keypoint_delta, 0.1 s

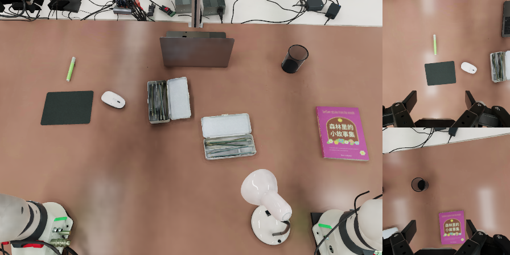R 641 493 621, -1 99 10, 99 2 -14, 86. L -499 528 597, 2 100 -1, 100 -2 -6, 86. Camera 965, 1 92 39, 100 -1 0

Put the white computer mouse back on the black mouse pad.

R493504497537501495458500508 L504507498500500504500500498
